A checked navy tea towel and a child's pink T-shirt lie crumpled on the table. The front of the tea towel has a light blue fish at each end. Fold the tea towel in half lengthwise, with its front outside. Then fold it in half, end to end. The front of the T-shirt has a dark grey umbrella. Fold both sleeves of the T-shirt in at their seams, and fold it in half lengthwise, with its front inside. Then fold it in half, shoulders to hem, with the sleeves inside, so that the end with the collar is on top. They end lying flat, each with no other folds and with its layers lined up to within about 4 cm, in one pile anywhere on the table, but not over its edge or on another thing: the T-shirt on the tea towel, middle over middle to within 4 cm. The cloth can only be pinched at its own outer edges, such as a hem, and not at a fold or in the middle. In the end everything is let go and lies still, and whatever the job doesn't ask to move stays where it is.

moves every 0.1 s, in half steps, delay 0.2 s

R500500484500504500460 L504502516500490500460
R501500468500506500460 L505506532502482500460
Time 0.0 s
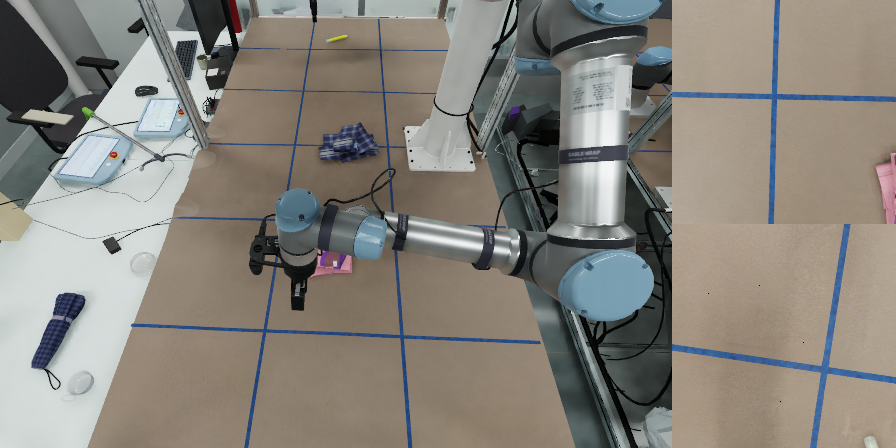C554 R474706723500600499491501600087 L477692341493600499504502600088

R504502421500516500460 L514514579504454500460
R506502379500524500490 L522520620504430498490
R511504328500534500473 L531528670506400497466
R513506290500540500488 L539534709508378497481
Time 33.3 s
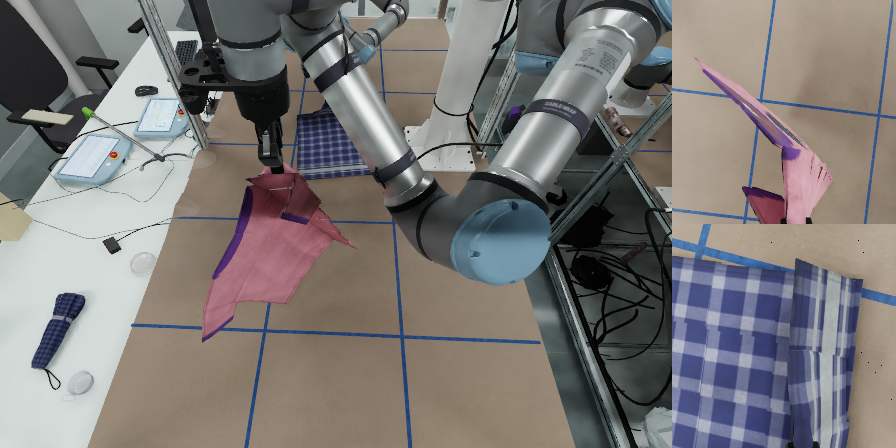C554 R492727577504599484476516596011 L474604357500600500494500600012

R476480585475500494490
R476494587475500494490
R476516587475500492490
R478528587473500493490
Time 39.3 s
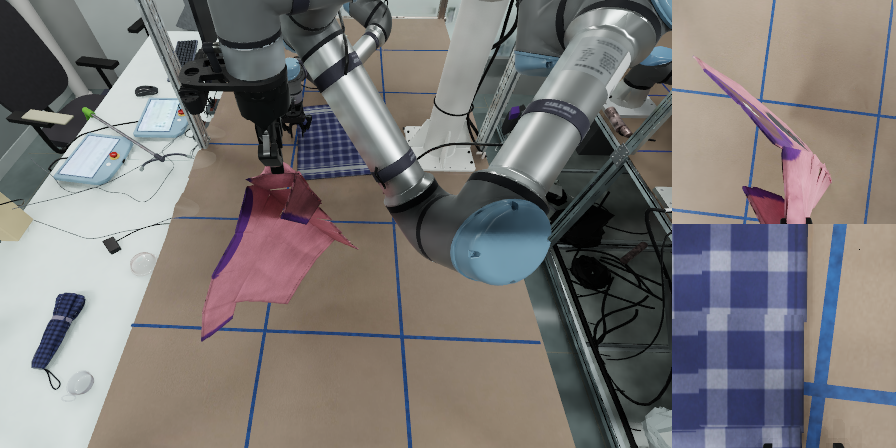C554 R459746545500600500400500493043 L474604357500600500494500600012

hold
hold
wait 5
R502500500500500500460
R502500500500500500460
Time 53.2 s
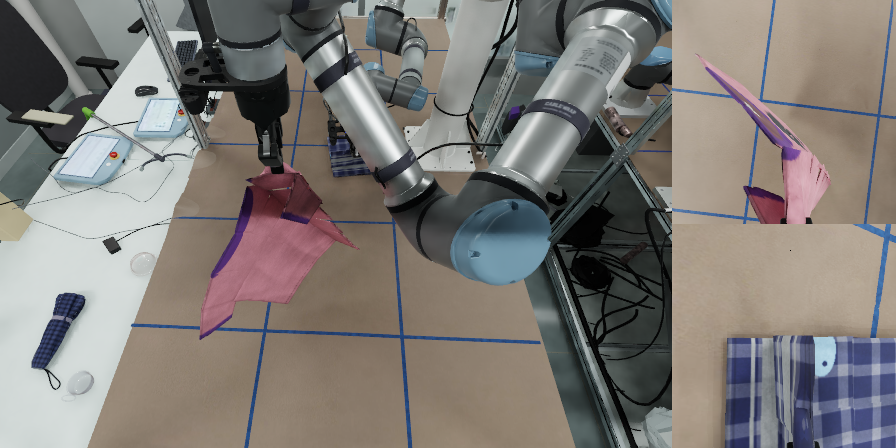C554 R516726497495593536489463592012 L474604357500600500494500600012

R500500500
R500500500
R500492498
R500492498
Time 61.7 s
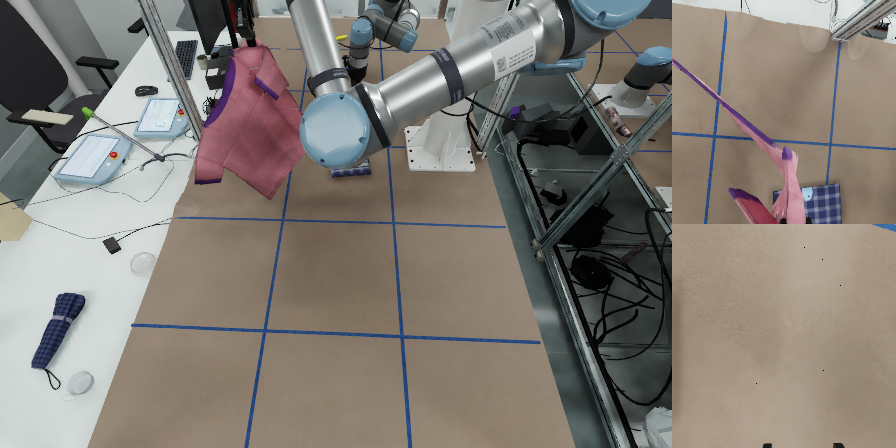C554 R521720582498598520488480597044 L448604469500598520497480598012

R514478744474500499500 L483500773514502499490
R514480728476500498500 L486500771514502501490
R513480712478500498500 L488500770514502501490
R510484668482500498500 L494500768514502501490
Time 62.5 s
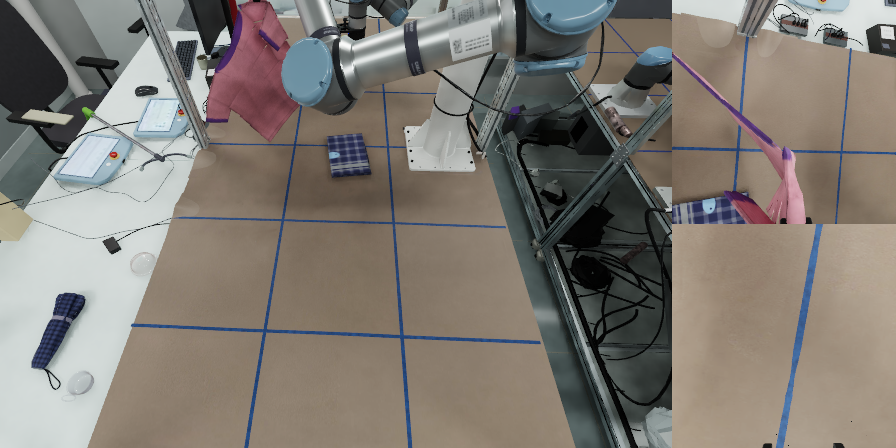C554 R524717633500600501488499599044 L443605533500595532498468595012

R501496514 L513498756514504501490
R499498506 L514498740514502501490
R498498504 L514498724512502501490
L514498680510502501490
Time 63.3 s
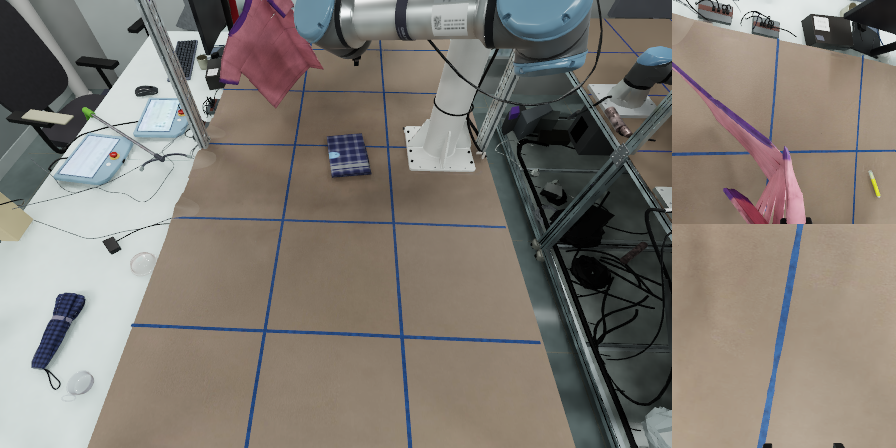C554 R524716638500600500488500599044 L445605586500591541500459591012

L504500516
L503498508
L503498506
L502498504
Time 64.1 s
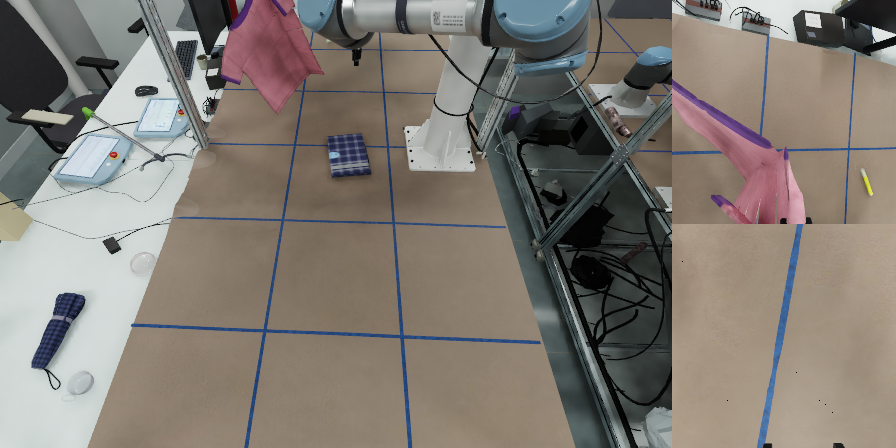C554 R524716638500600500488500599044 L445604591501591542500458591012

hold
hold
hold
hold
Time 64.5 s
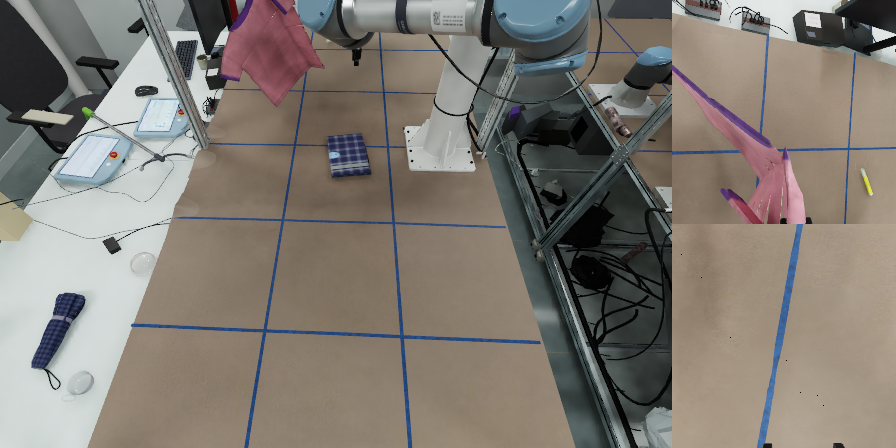C554 R524716638500600500488500599044 L445604592501591542500458591012

hold
hold
hold
hold
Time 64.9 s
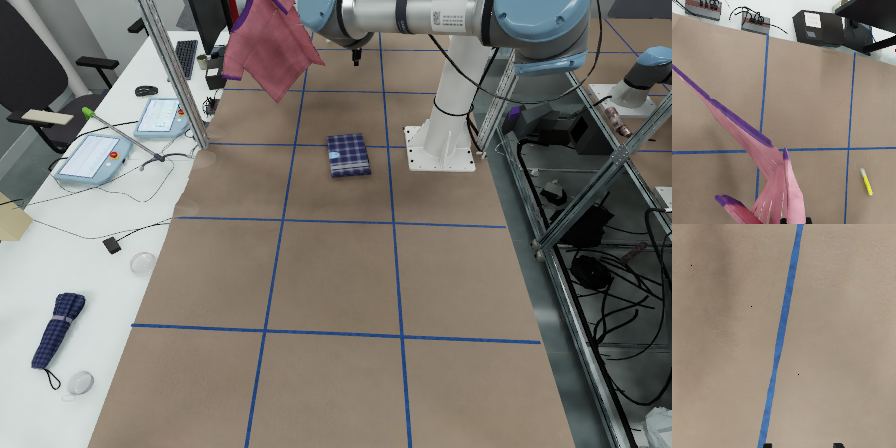C554 R524716638500600500488500599044 L446604592501591542500458591012

hold
hold
hold
hold
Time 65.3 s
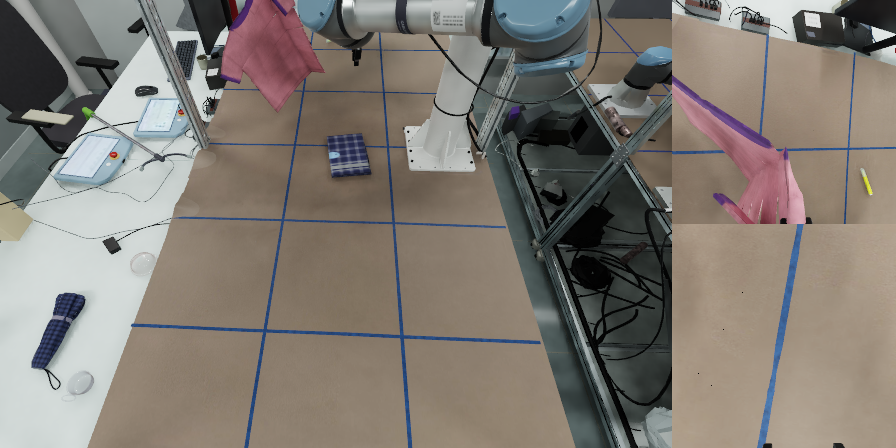C554 R524716638500600500488500599044 L446604592501591542500458591012

hold
hold
hold
hold
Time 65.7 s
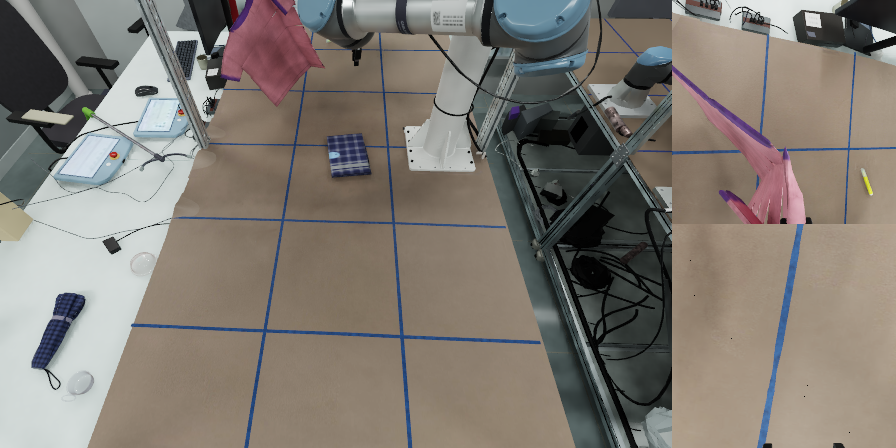C554 R524716638500600500488500599044 L445604591501591542500458591012

hold
hold
hold
hold
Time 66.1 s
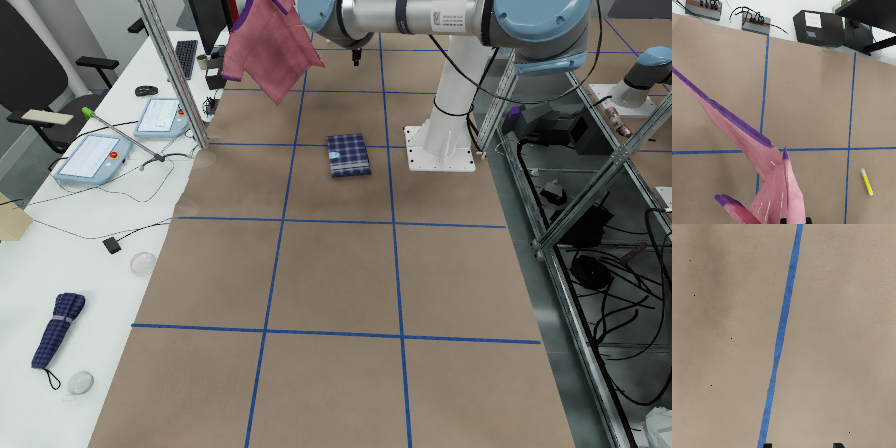C554 R524716638500600500488500599044 L445604591501591542500458591012

hold
hold
hold
hold
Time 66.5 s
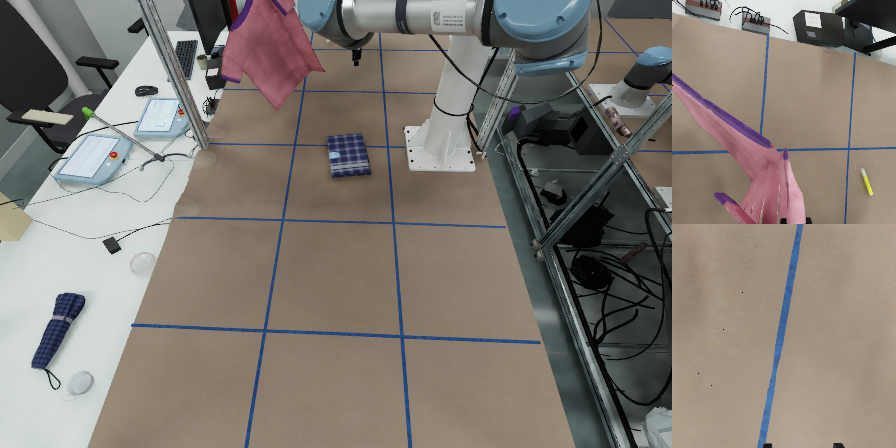C554 R524716638500600500488500599044 L445604591501591542500458591012

hold
hold
hold
hold
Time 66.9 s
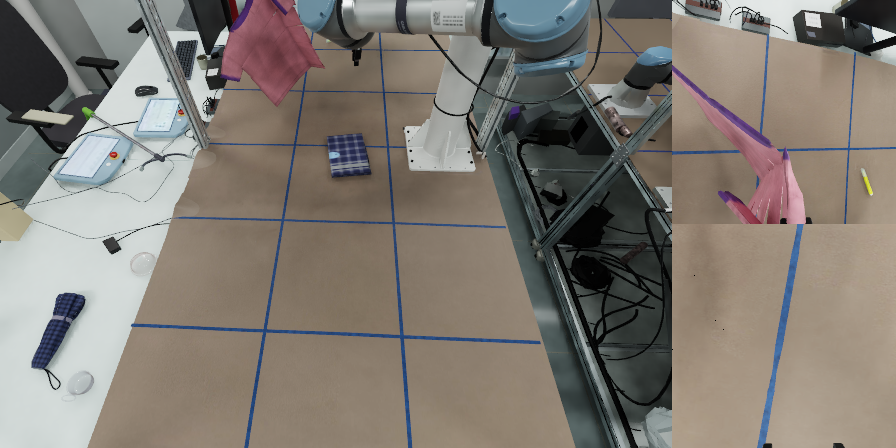C554 R524716638500600500488500599044 L445604591501591542500458591012

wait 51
L503506494
L507512485
L516532462
L524552439
L541578406
L558600380
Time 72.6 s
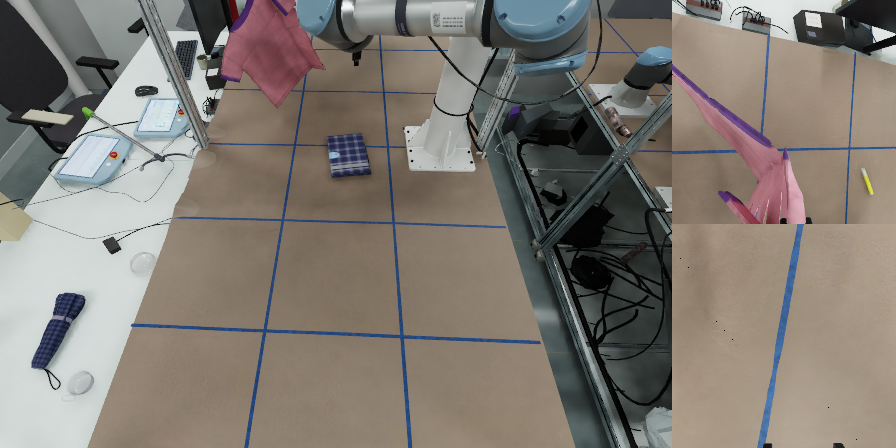C554 R524716638500600500488500599044 L446605590501591542500458591012

L576620350
L588632331
L598644311498500500490
L607650299
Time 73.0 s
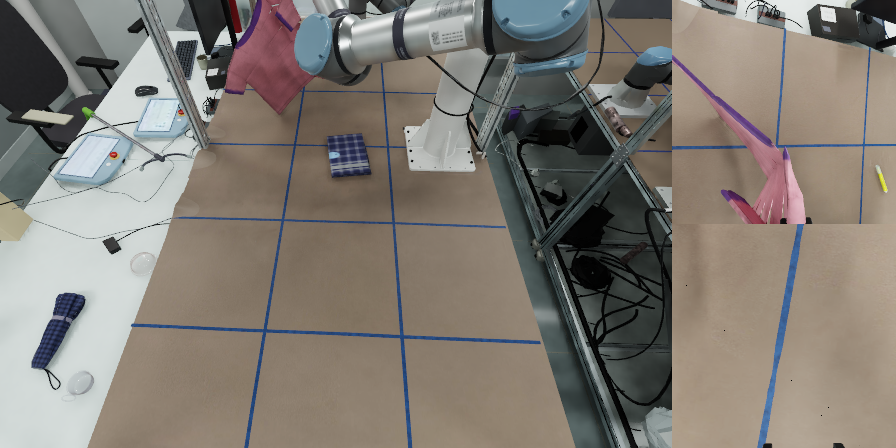C554 R524716638500600500488500599044 L452616577501591542500458591012

L614658286494498501490
L619662277492498501490
L624666271490496499490
L626670265490496499490
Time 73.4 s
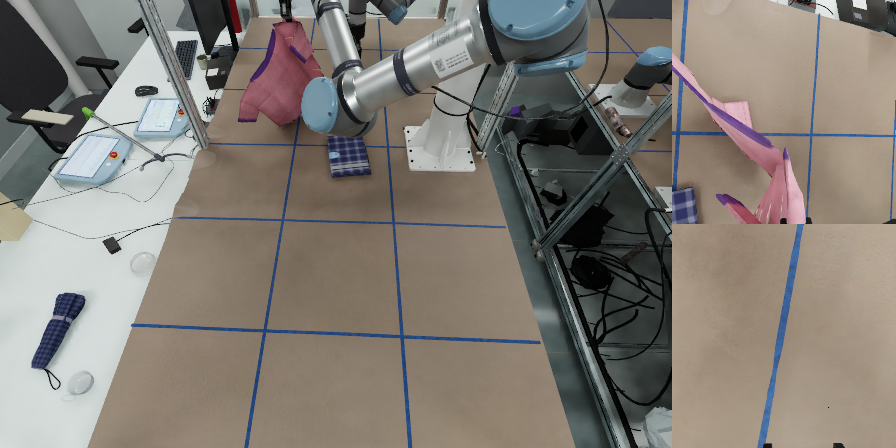C554 R524716638500600500488500599044 L463633553500591542500458591012

L627670262488496499490
L629672260486496499490
L629672260482494500490
L629672260480494498490
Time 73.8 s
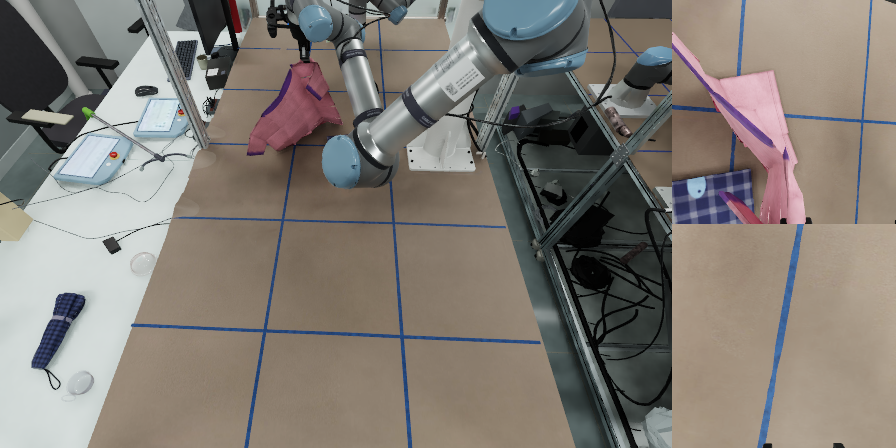C554 R524716638500600500488500599044 L478653525500593538499462593012

L629670260476492498490
L629670260474492499490
L624674269474490499490
L621676277472490499490
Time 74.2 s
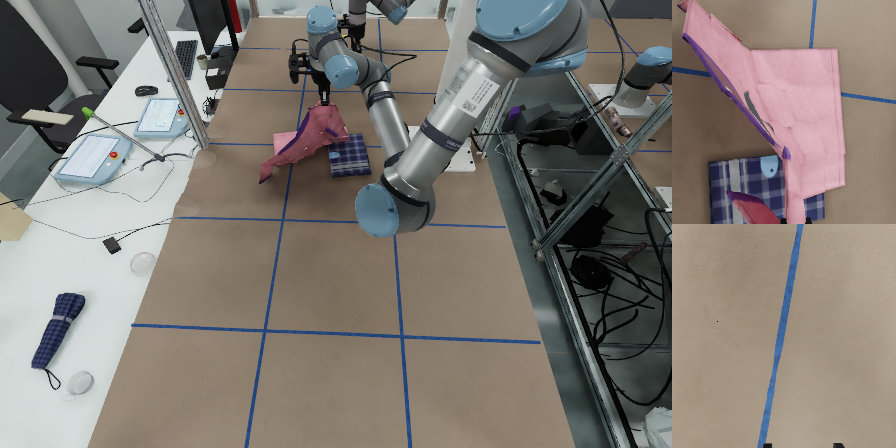C554 R524716638500600500488500599044 L492674497499595530496470595012

L611682296472490497490
L602686313472492497490
L590690332472492497490
L583694347472492497490
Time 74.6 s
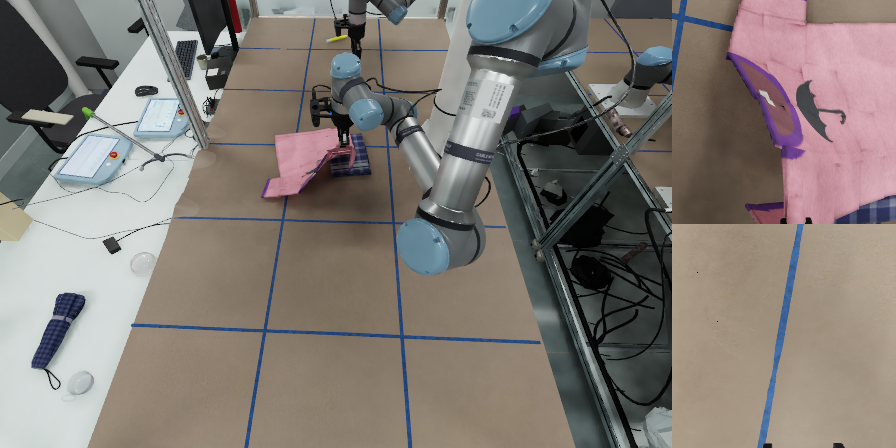C554 R524716638500600500488500599044 L506696470499598519492481598012

L573688364474494497490
L566682377476494498490
L554654400482496498490
L544632419486496499490
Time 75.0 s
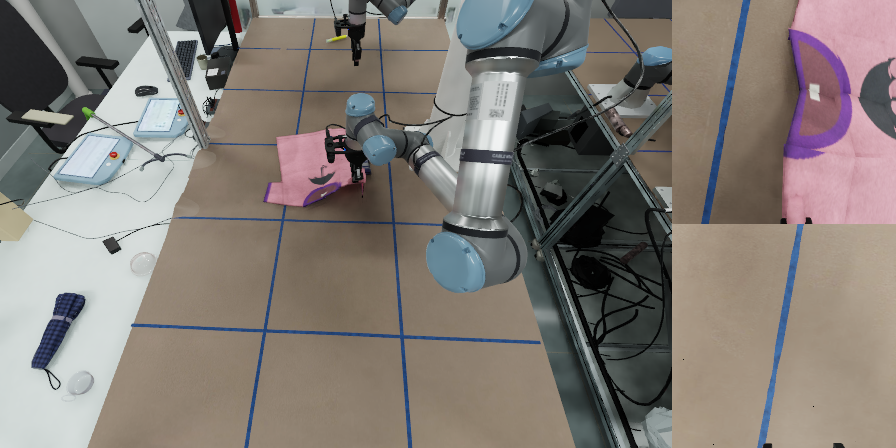C554 R524716638500600500488500599044 L516718451499600507488493599012

L531596443492498499490
L522568460
L514542475
L509526485
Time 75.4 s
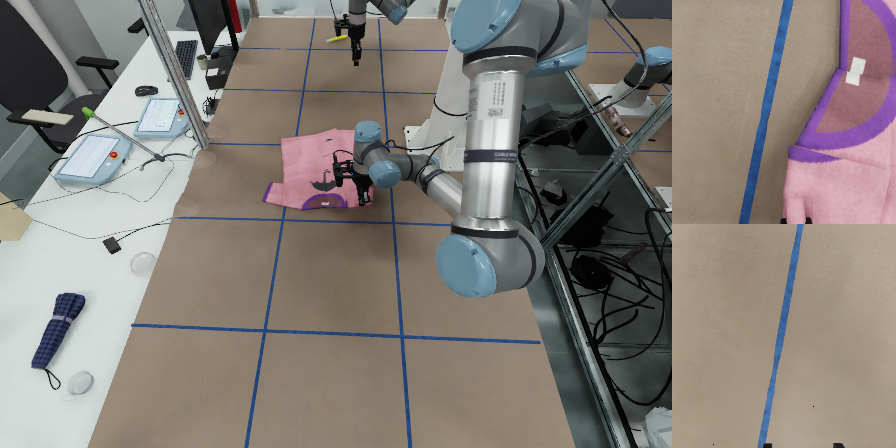C554 R524716638500600500488500599044 L521735442500600501487499599012

L507514491
L505510493
L504506496
L504504496
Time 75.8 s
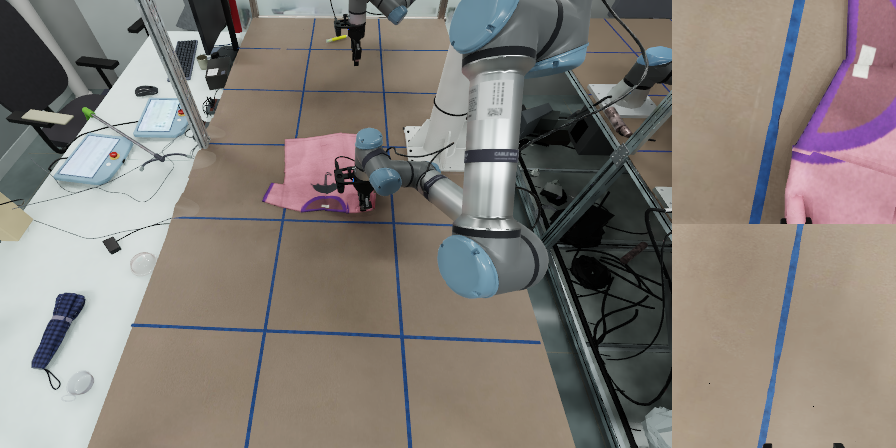C554 R524716638500600500488500599044 L522738439500600501487499599012

L502504498
hold
hold
hold
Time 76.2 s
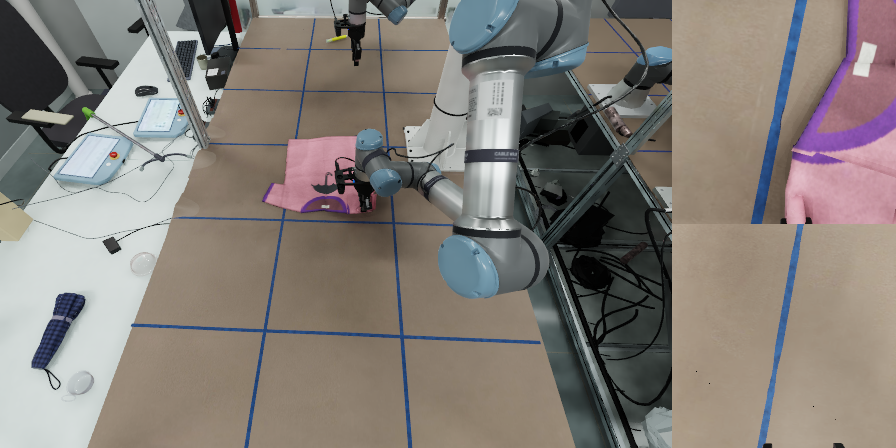C554 R524716638500600500488500599044 L523739439500600500487500599012

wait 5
L497490506
L493482511
L483458528
L472436543
L463408556
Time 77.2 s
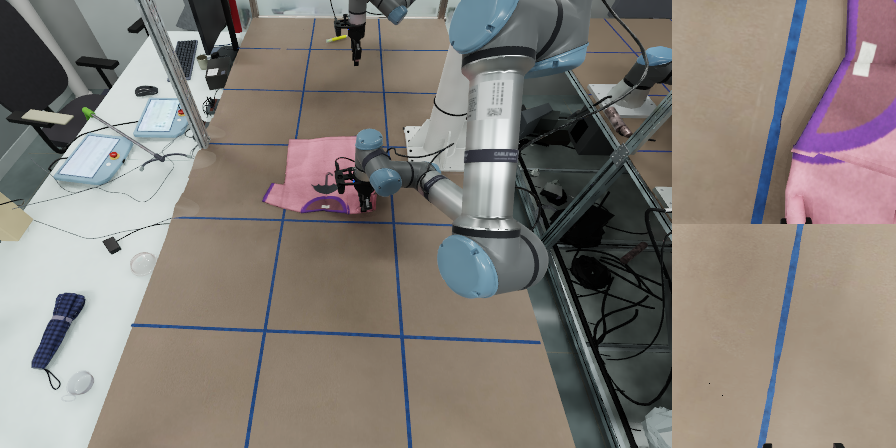C554 R524716638500600500488500599044 L523738439500600500487500599012

L458386564
L460366566
L464354564
L471370551
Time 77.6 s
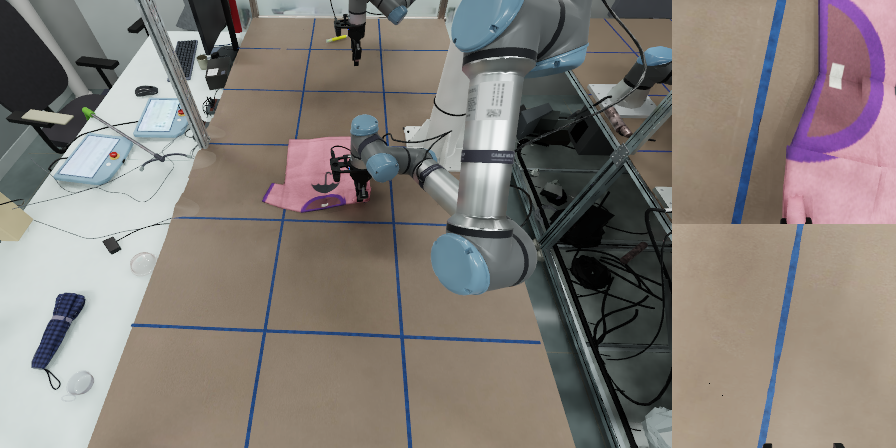C554 R524716638500600500488500599044 L519729445500600500487500599012

L478390538
L489444515
L498492496
L496538480
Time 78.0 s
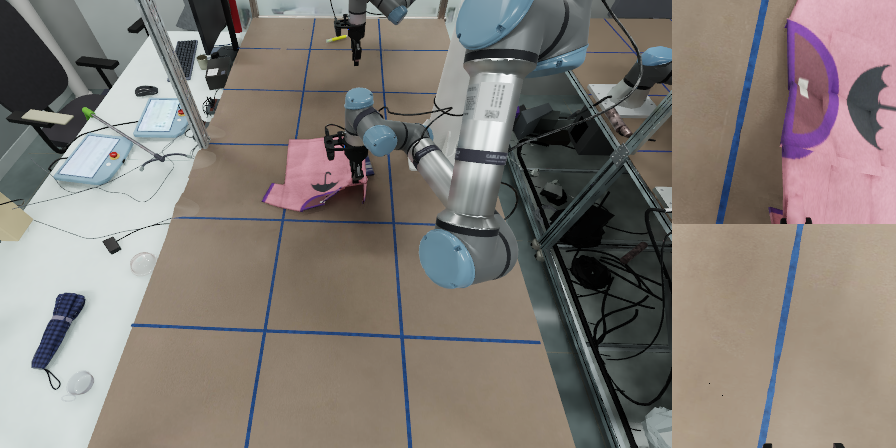C554 R524716638500600500488500599044 L515714452500600500487500599012

L493568469
L476582464
L460586466
L445582467
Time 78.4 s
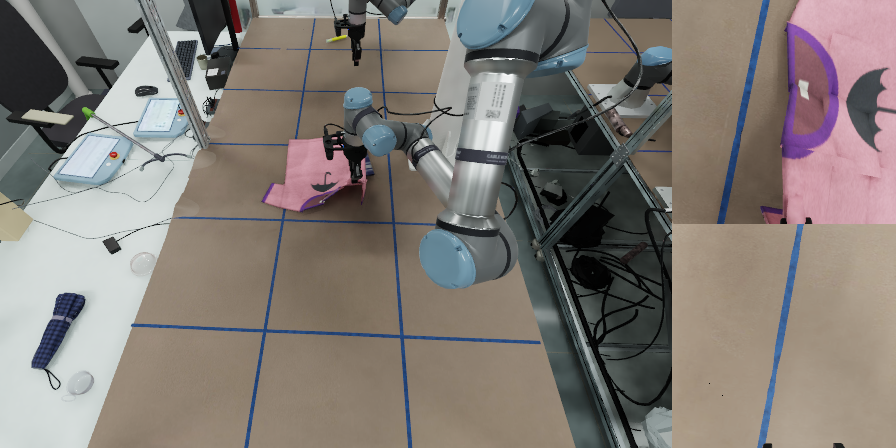C554 R524716638500600500488500599044 L514716451500600500487500599012

L431576471
L431572473
L435570476
L458572478
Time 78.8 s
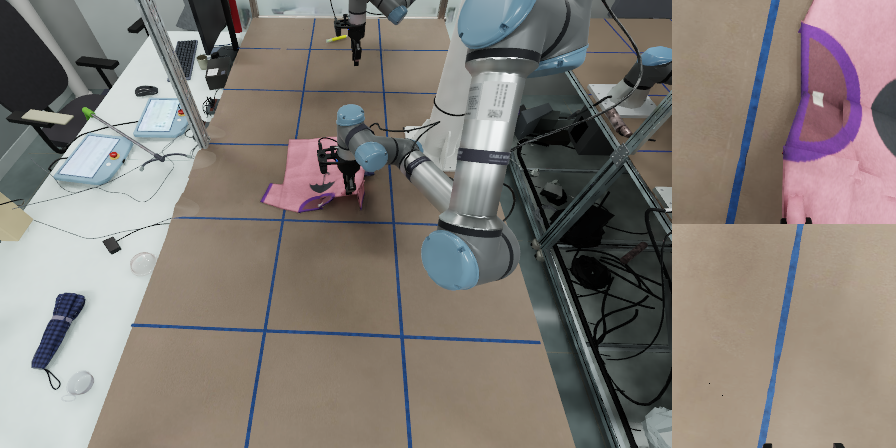C554 R524716638500600500488500599044 L509726447500600500487500599012

L478572480
L508570483
L531568487
L557562490
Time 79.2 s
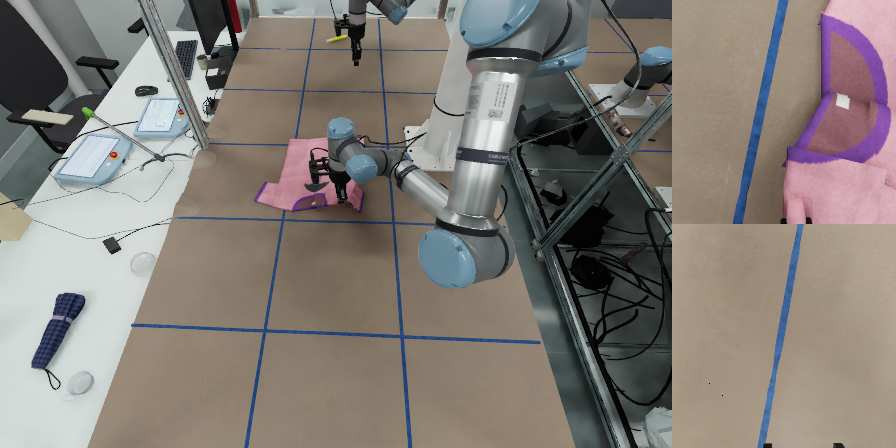C554 R524716638500600500488500599044 L503734444500600500487500599012

L574556495
L580546498
L584538500
L571526503
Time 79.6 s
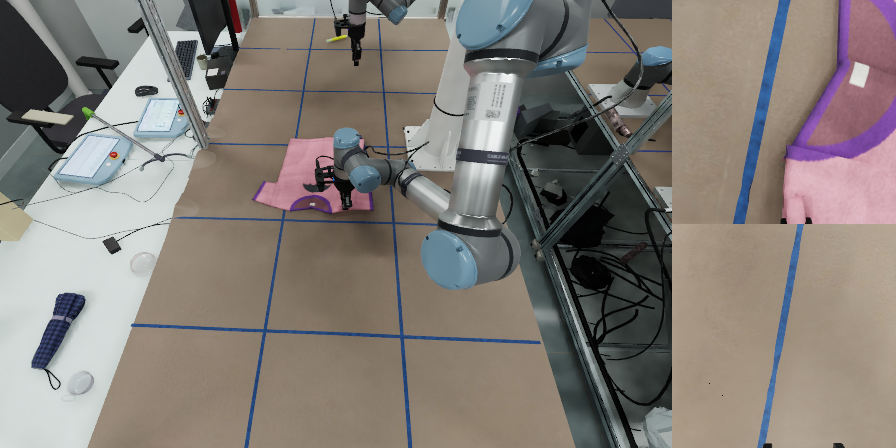C554 R524716638500600500488500599044 L508742443500600500487500599012

L557518502
L538510502
L522506502
L512502501
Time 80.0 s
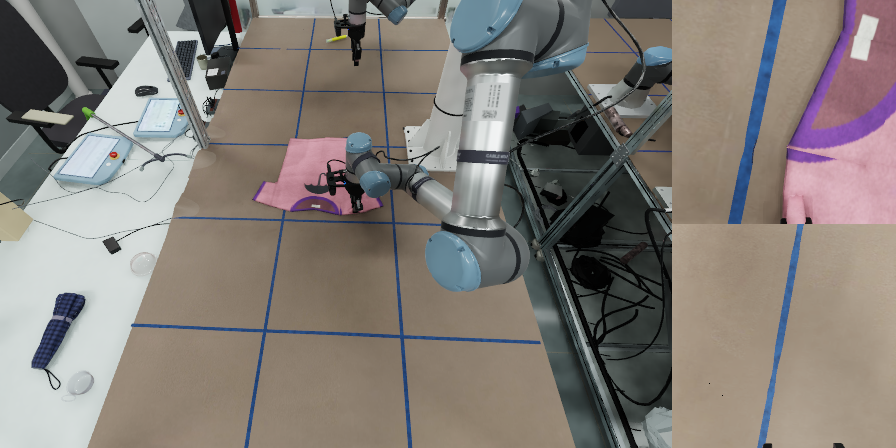C554 R524716638500600500488500599044 L517746443500600500487500599012

L506500499
hold
hold
hold
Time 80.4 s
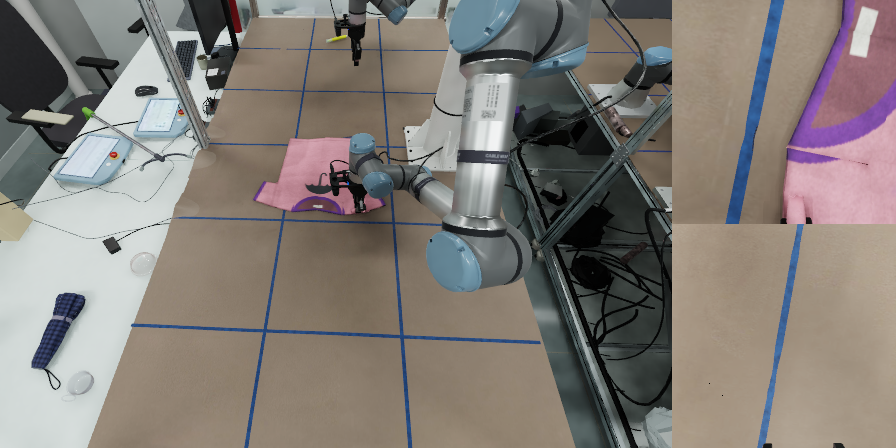C554 R524716638500600500488500599044 L519746443500600500487500599012

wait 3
L500500500500500500533
L500500500500500500533
L500500500500500500533
L500500500500500500533
L500500500500500500527
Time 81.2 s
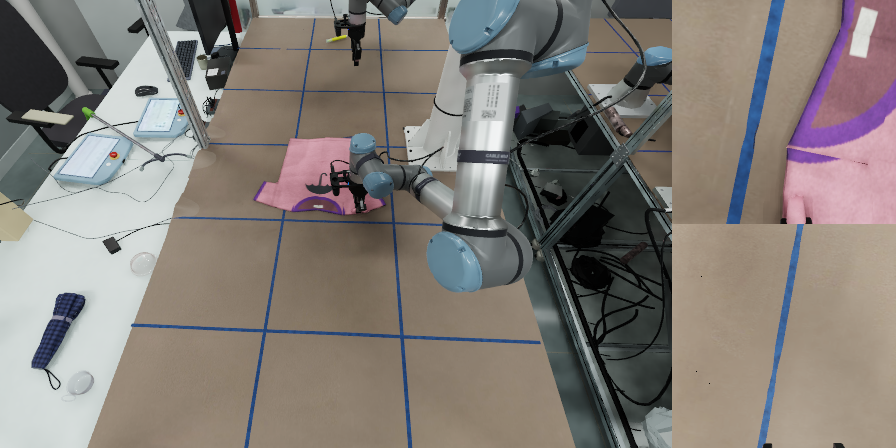C554 R524716638500600500488500599044 L519746443500600500487500599014

L500500500500500500512
hold
hold
hold
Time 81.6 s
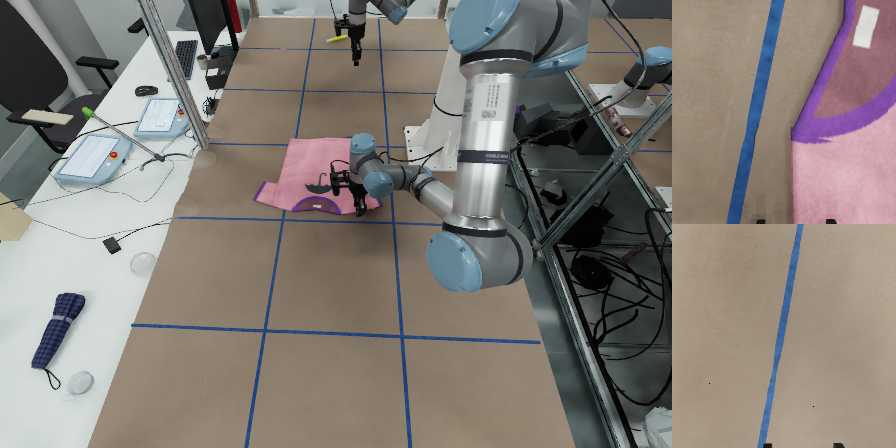C554 R524716638500600500488500599044 L519746443500600500487500599044

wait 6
L500492500
L500482500
L504460504500490500500
L507442505498482500500
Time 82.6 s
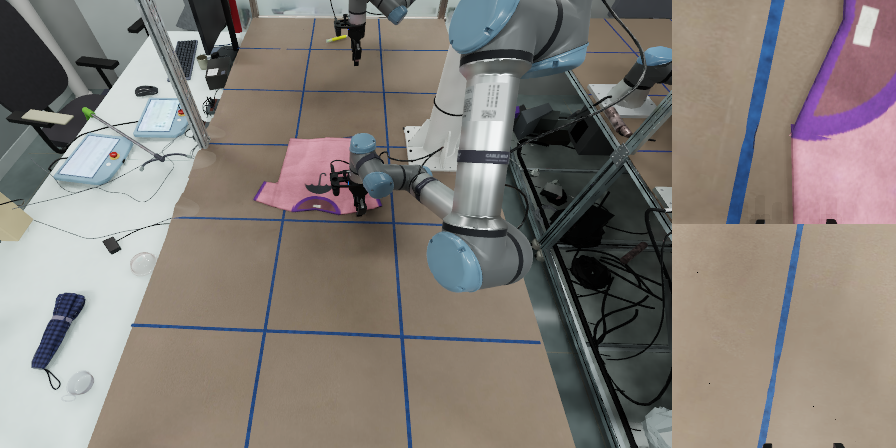C554 R524716638500600500488500599044 L519746443500600500487500599045

L519432514498452500500
L532430523498428500500
L550444533500394500500
L563458544500368500500
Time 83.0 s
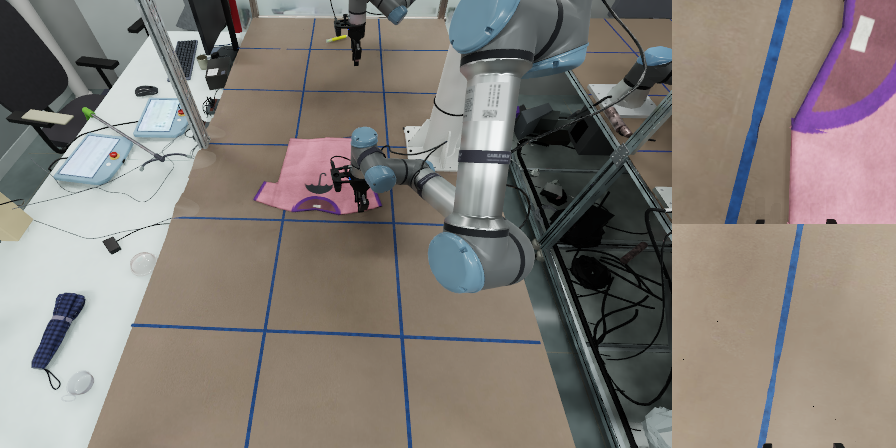C554 R524716638500600500488500599044 L520740445500600500478500598045

L571476549500350500500
L576490553500338500500
L578508553500338500500
L576520555500338500500
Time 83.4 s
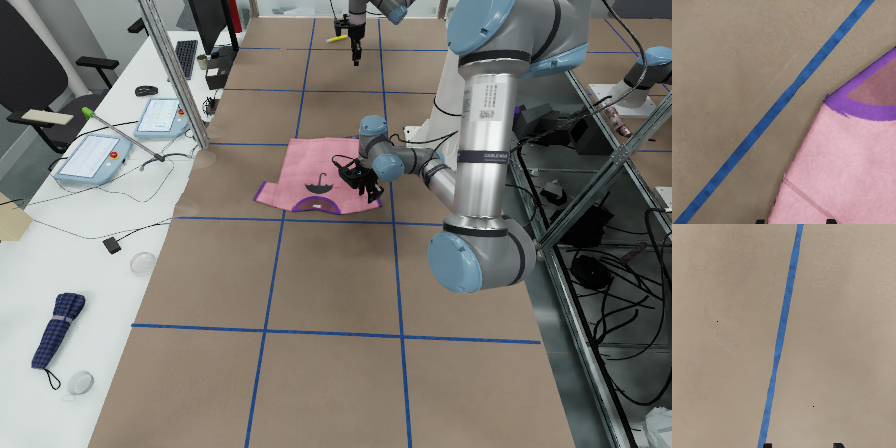C554 R524716638500600500488500599044 L527734449500600500434500575045

L567540548500360500500
L556556541500382500500
L539566530500416500500
L526570518500446500500
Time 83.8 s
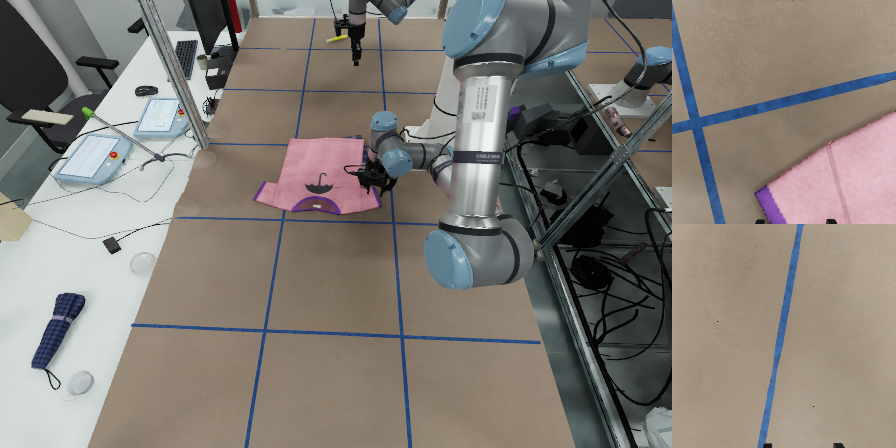C554 R524716638500600500488500599044 L535736455500600500403500523045

L513556511500470500500
L507544505500486500500
L502528502500494500500
L502516502
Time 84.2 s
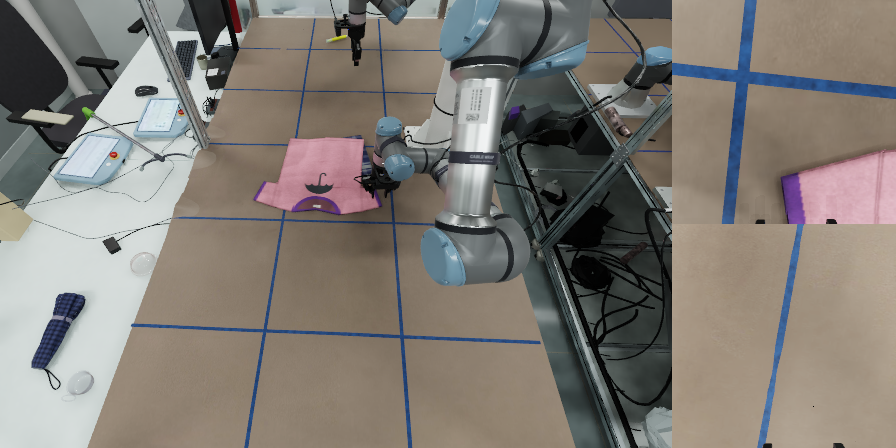C554 R524716638500600500488500599044 L539744458500600500400500495045

L500510500
L500506500
hold
hold
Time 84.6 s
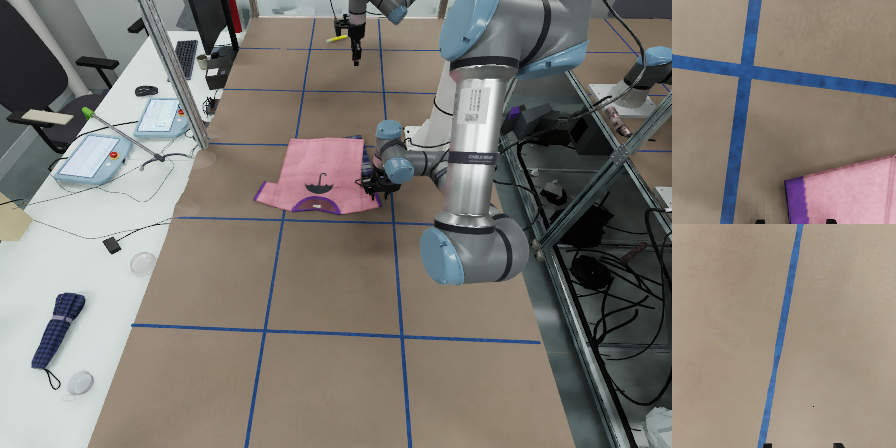C554 R524716638500600500488500599044 L539746458500600500400500494045

hold
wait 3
L500498500500500500460
L500498500500500500460
L502498500500500500460
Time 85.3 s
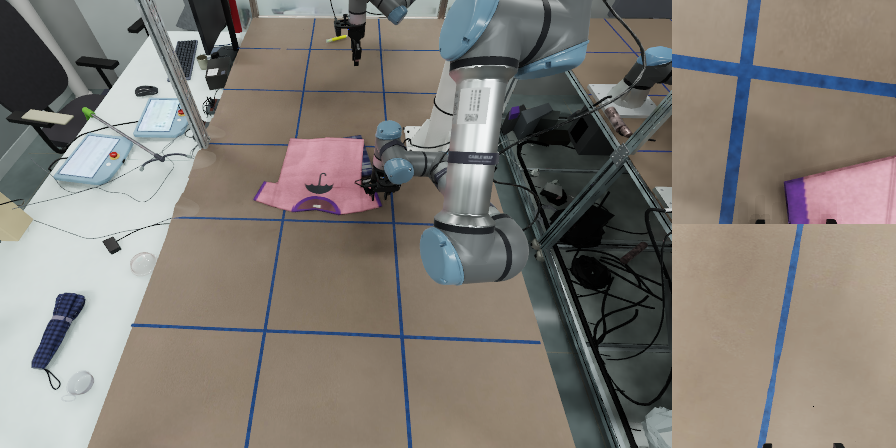C554 R524716638500600500488500599044 L539747458500600500400500493045

hold
L504498500500500500466
L504498500500500500481
L502496500500500500488
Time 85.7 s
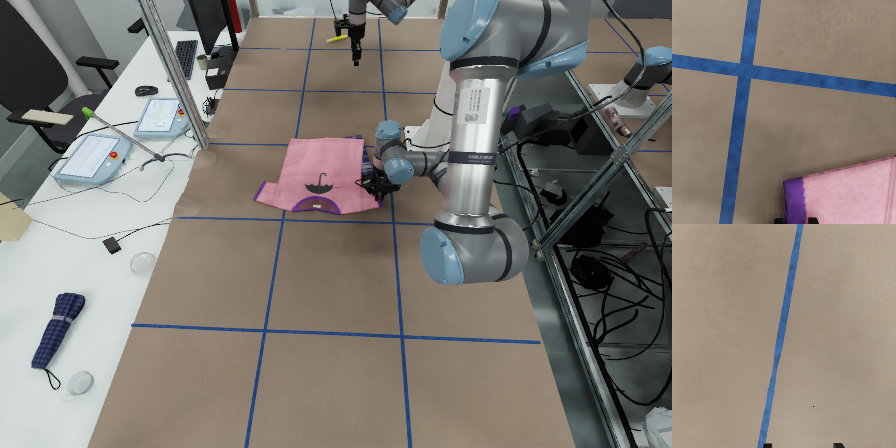C554 R524716638500600500488500599044 L539747458500600500400500493016

L500494500500500500488
L492480501498500498488
L486468501
L478452502493500495490
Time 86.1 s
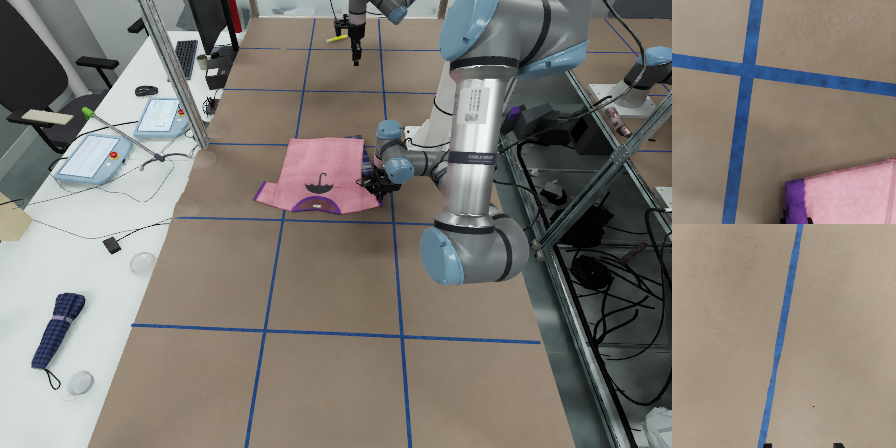C554 R524716638500600500488500599044 L540746458500600500400500493013

L470438505491502493490
L466430505487504491490
L462426506485504489490
L456426506485506489490
